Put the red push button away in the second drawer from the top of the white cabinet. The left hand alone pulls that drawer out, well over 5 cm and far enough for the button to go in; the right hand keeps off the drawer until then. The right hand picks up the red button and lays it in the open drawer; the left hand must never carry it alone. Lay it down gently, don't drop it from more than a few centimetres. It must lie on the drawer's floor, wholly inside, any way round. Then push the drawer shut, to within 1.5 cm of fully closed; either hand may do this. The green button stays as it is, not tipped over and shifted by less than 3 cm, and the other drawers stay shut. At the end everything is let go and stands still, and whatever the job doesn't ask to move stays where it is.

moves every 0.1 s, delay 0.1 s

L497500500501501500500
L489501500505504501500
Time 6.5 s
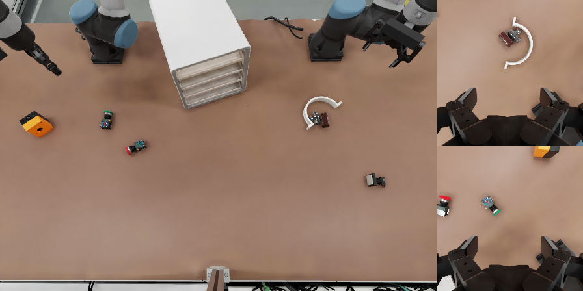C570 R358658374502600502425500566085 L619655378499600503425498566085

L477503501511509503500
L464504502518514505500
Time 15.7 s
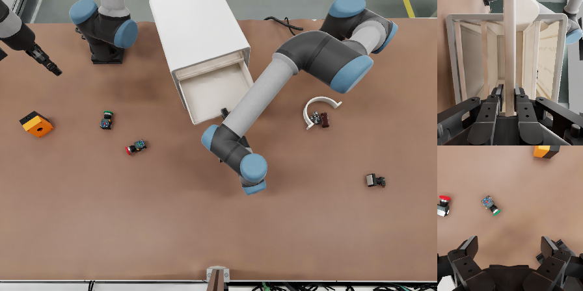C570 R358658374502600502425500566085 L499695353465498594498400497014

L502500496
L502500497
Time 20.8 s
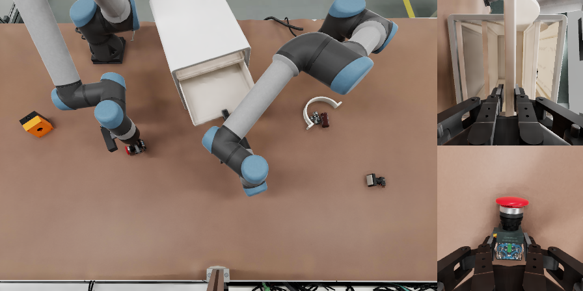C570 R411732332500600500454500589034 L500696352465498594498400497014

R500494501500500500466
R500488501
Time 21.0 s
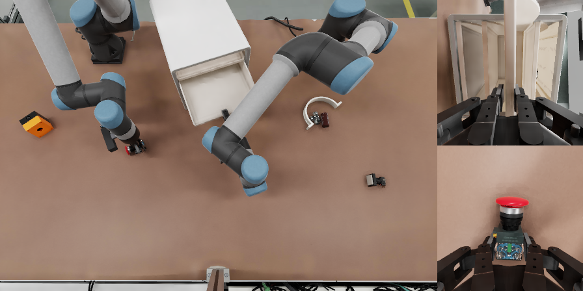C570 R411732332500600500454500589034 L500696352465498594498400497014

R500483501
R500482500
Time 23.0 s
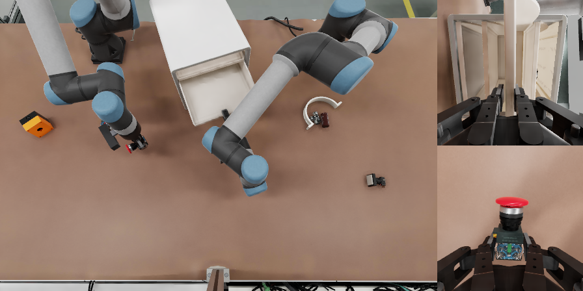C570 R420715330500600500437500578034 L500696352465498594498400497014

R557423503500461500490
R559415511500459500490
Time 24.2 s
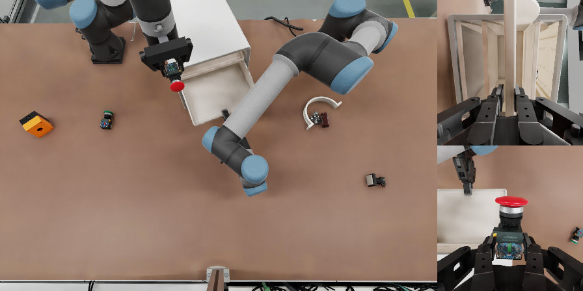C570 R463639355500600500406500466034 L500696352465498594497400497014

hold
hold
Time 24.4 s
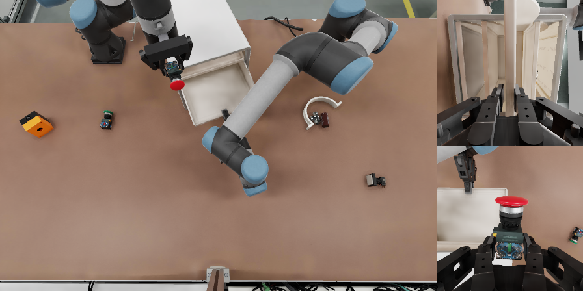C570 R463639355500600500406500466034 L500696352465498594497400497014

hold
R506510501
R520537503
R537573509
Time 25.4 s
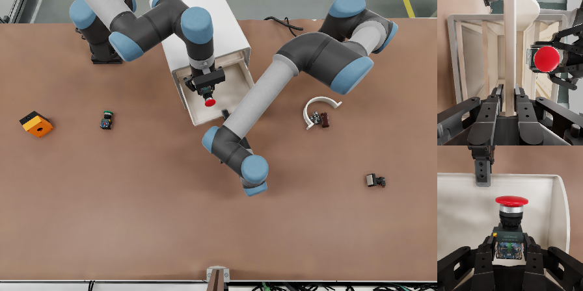C570 R483684367500600500406500465034 L500696352465498594497400497014

R499503500
R500503500
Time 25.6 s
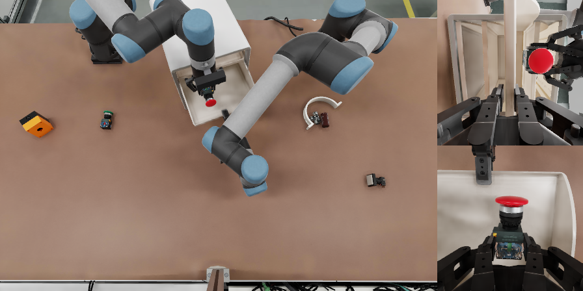C570 R483685368500600500406500465034 L500696352465498594497400497014

R500503500
R500502500
hold
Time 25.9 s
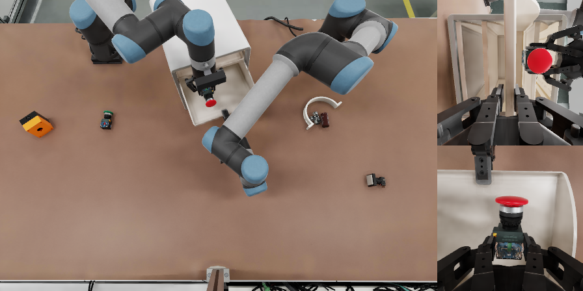C570 R483686368500600500406500465034 L500696352465498594497400497014

hold
R500507500
R500513500
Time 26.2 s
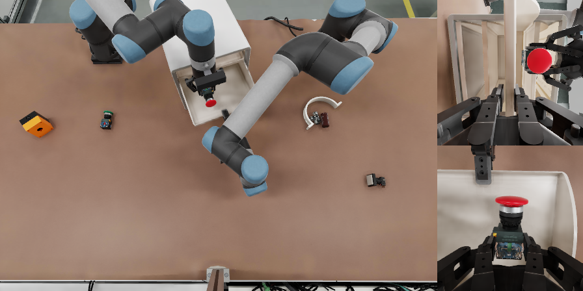C570 R483686368500600500406500465034 L500696352465498594497400497014

R499517500
R499514500
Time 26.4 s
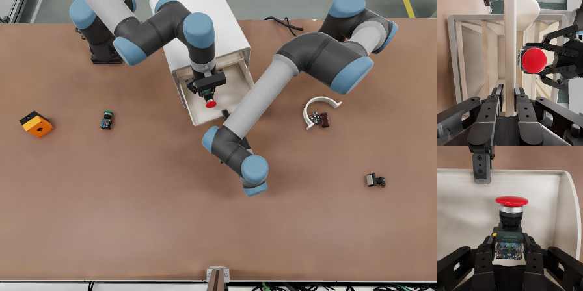C570 R483689368500600500406500465034 L500696352465498594497400497014

R500511500
R500509500
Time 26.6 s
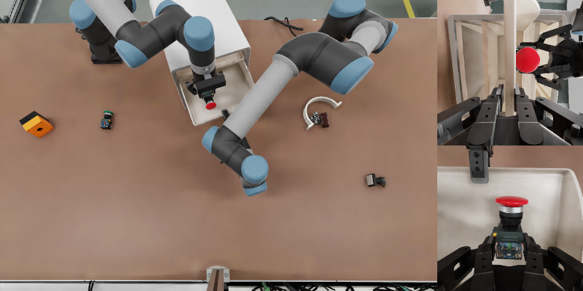C570 R483691368500600500406500465034 L500696352465498594497400497014

R500506500500500500524
R500504500500500500524
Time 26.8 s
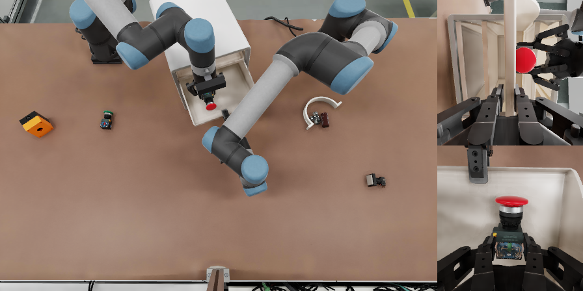C570 R483692368500600500406500465034 L500696352465498594497400497014

R500501500500500500524
R500500500500500500515
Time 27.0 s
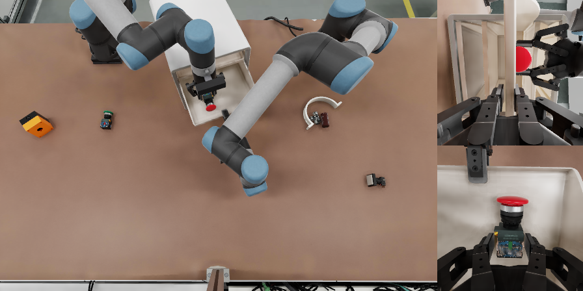C570 R483693368500600500406500465042 L500696352465498594497400497014

hold
R500498500
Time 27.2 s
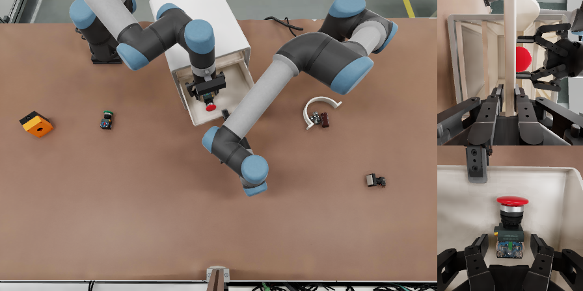C570 R483693368500600500406500465058 L500696352465498594497400497014

R500492500500500500510
R500486500500500500511
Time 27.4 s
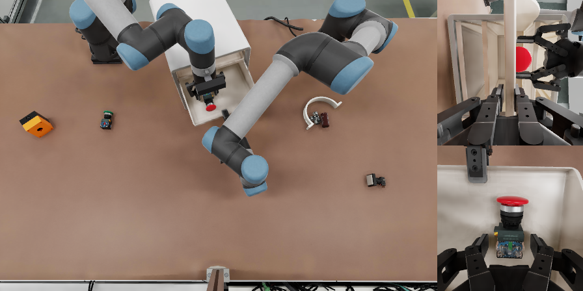C570 R483693368500600500406500465057 L500696352465498594497400497014

R500482500500500500509
R500481500
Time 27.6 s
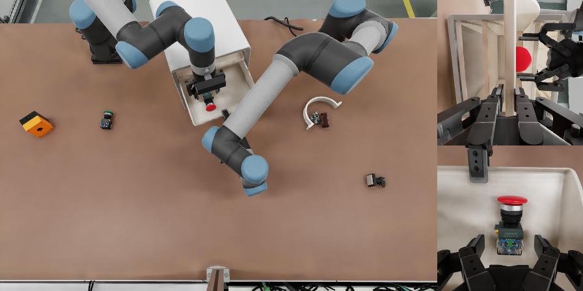C570 R483691368499600501406500465068 L500696352465498594497400497014

R500480499
R500480499
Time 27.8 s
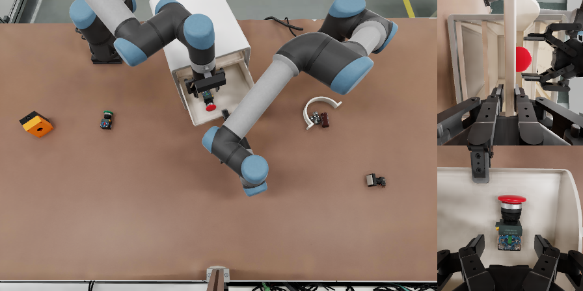C570 R483688368499600501406500465068 L500696352465498594497400497014

R501480499
R500480500
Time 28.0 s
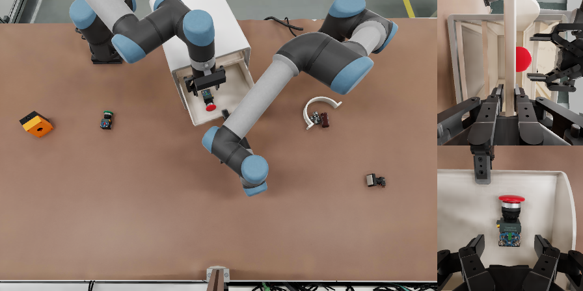C570 R483685368499600501406500465068 L500696352465498594497400497014

R500485500
R500491500
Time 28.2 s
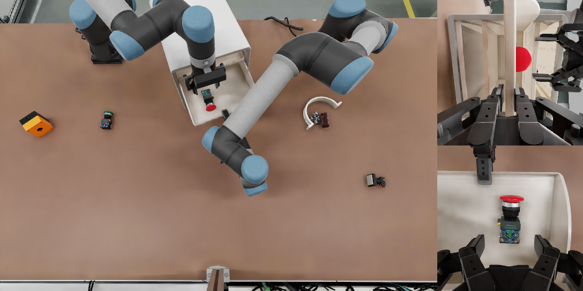C570 R483682368499600501406500465068 L500696352465498594497400497014

R501496499
R501496499
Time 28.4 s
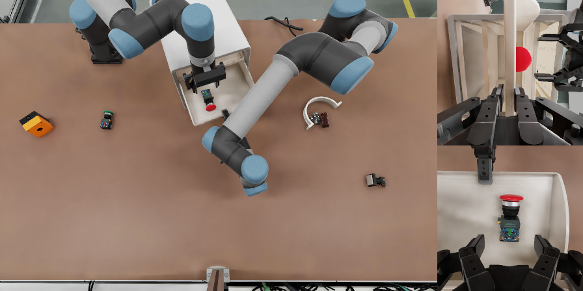C570 R483681368499600501406500465068 L500696352465498594497400497014

R500497500
R500498500
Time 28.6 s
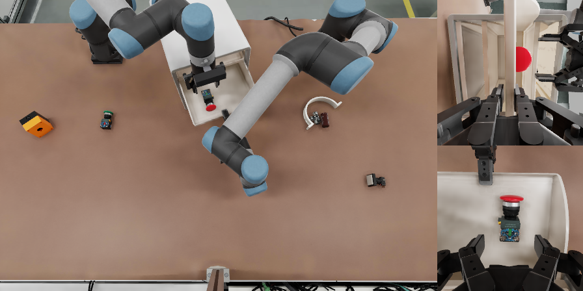C570 R483681368499600501406500465068 L500696352465498594497400497014

hold
hold
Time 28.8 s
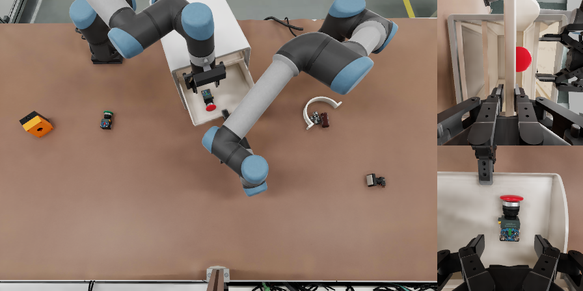C570 R483681368500600500406500465068 L500696352465498594497400497014

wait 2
R486489490
R451463469
R407432450
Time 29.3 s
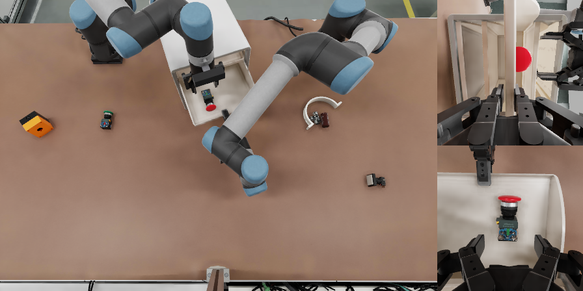C570 R480678366499600501406500465068 L500696352465498594497400497014

R377414448
R415442470
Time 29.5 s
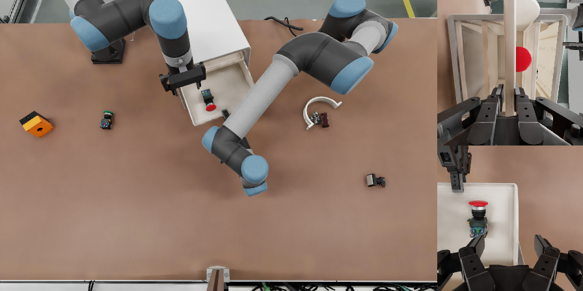C570 R462666356499600501406500465068 L500696352465498594497400497014

R425452484
R448468493
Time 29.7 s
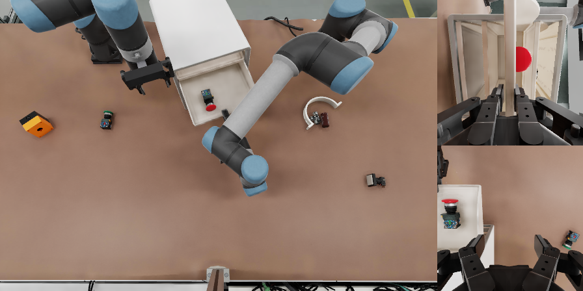C570 R447655351500600500406500466068 L500696352465498594497400497014

R456473494
R489493499
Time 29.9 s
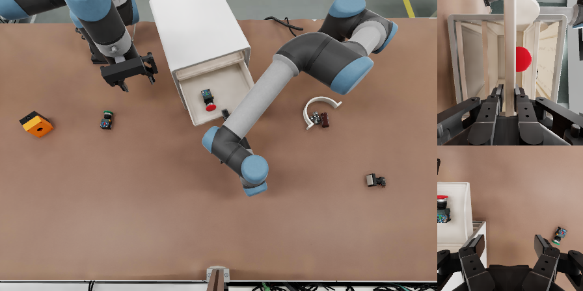C570 R435648349500600501406500465068 L500696352465498594498400497014

hold
hold
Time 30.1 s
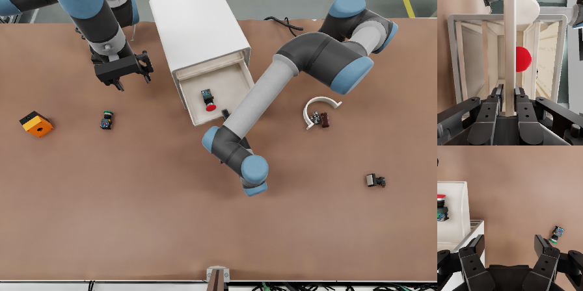C570 R434647349500600500406500465068 L500696352465498594498400497014

hold
L498500505
L496500511
L494499516
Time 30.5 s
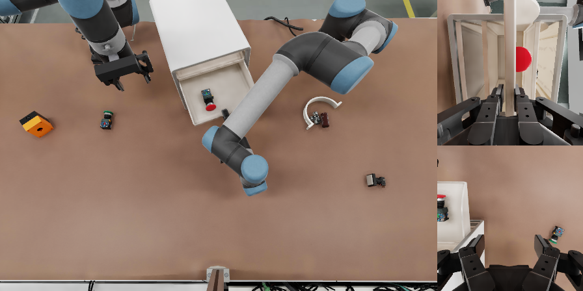C570 R434647349500600500406500465068 L499696353465498594497400497014

L494499516
L494499516
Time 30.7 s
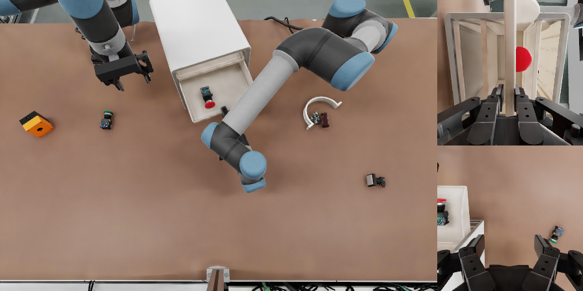C570 R434647349500600500406500465068 L499696355465498594497400497014

L494500516
L495500513
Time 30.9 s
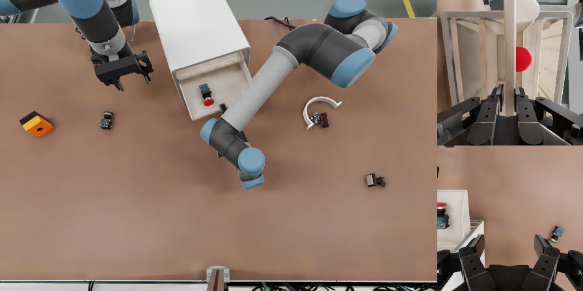C570 R434647349500600500406500465068 L497695358465498594497400497014

L495500513
L495499514
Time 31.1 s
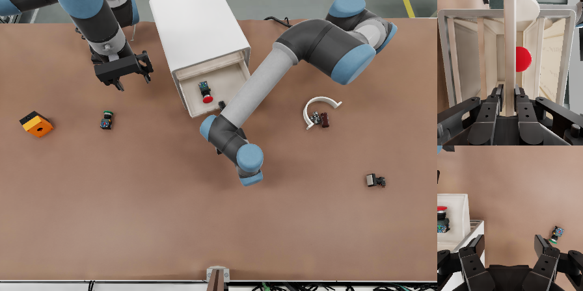C570 R434647349500600500406500465068 L496695361465498594497400497014

L494499516
L494499516
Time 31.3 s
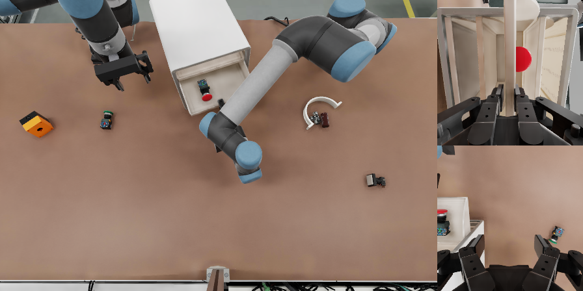C570 R434647349500600500406500465068 L496695363465498594497400497014

L494499516
L493499517
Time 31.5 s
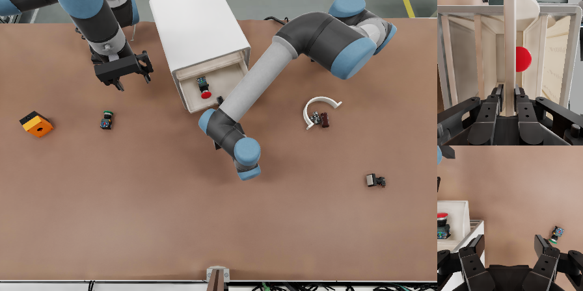C570 R434647349500600500406500465068 L495695366465498594497400497014

L495499513
L495499513
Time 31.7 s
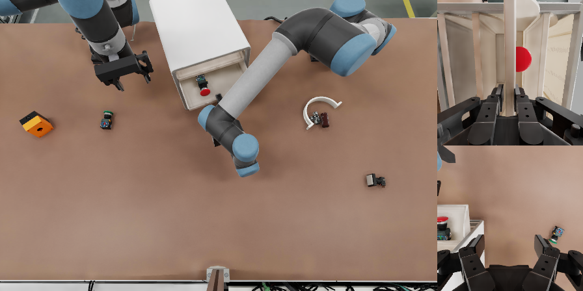C570 R434647349500600500406500465068 L494695368465498594497400497014

L495499514
L493499517
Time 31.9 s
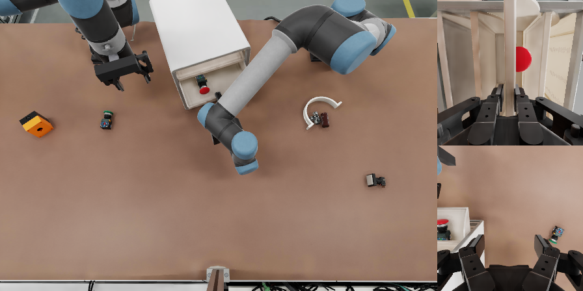C570 R434647349500600500406500465068 L493695371465498594497400497014

L493499516
L493499516
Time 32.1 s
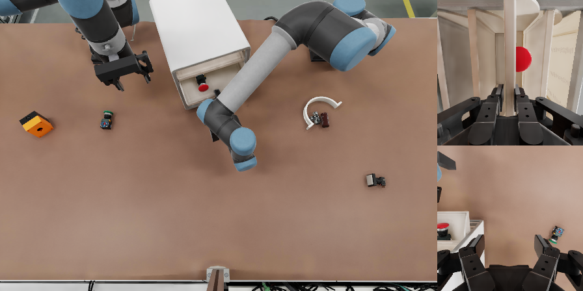C570 R434647349500600500406500465068 L492695374465498594497400497014

L494499516
L495499513
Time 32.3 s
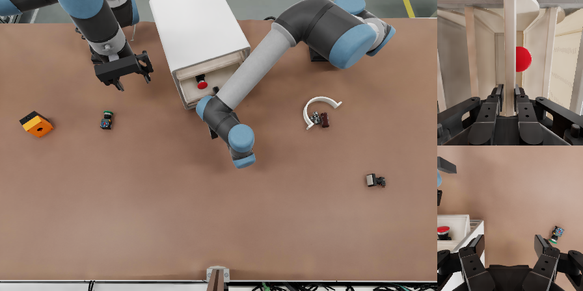C570 R434647349500600500406500465068 L491695376465498594497400497014

L495499513
L494498514
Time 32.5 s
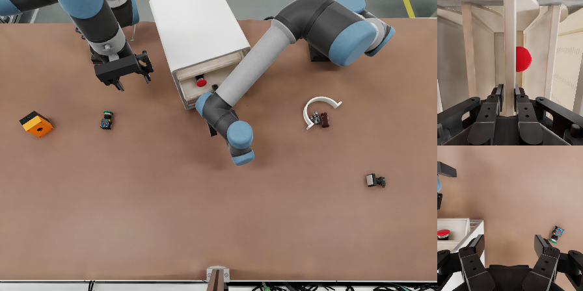C570 R434647349500600500406500465068 L490695378465498594497400497014

L493498517
L493498516
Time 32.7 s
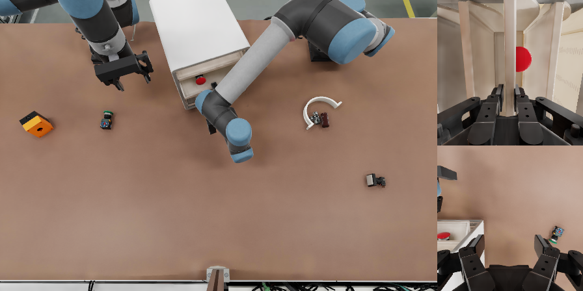C570 R434647349500600500406500465068 L489695381465498594497400497014

L493498516
L493498516
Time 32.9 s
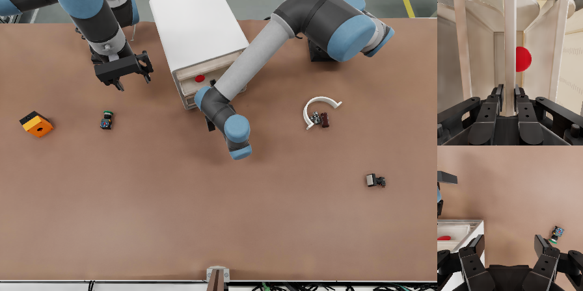C570 R434647349500600500406500465068 L488695384465498594497400497014

L495498513
L495498511
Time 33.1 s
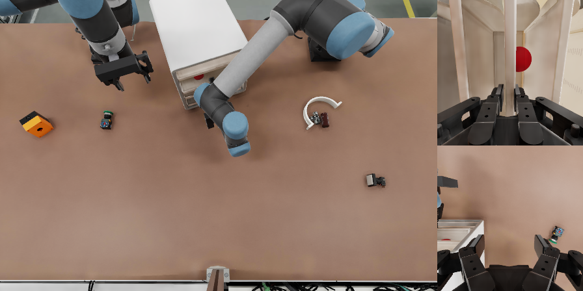C570 R434647349500600500406500465068 L487695386465498594497400497014

L496498510
L496498509
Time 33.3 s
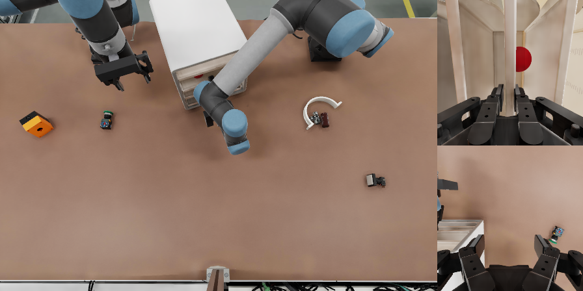C570 R434647349500600500406500465068 L486695388465498594497400497014

L497498506
L498499502500500501521
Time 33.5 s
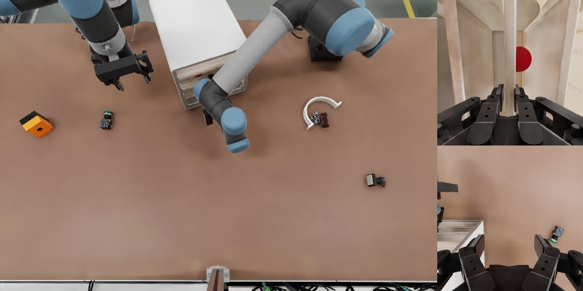C570 R434647349500600500406500465068 L486695390465498594497400497014

L499499501500500501521
L499499500500500500521
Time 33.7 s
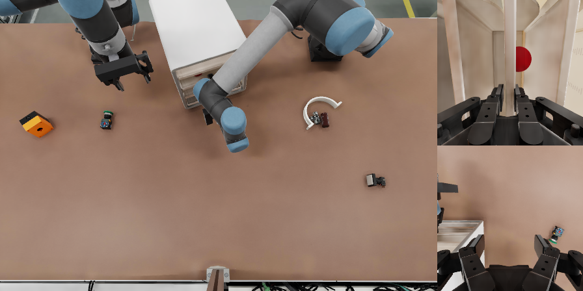C570 R434647349500600500406500465068 L486694390465498594498400497018

L499500500500500500513
L501500494500500500505
